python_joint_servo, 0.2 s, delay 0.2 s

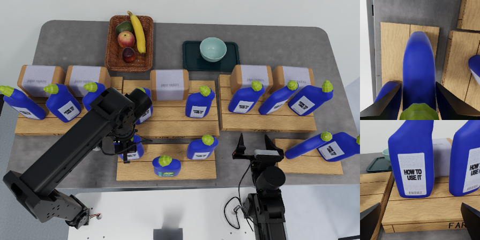R joints 0 0 1 -11 2 6, 239 -309 133, 98 -3 -20, -5 -100 -8, 88. L joints -41 94 95 -92 -1 -135, 214 123 194, -2 4 -100, 100 8 -2, 35. Camera -7 8 932, 37 -7 -93, -4 -100 6
right.servo_j([0.005, 0.005, 0.021, -0.191, 0.032, 0.096])
right.gripper.move(0.088)
left.servo_j([-0.715, 1.642, 1.653, -1.600, -0.022, -2.355])
left.gripper.move(0.035)

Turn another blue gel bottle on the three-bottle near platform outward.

left.servo_j([-0.715, 1.641, 1.688, -1.630, -0.023, -2.355])
left.gripper.move(0.000)
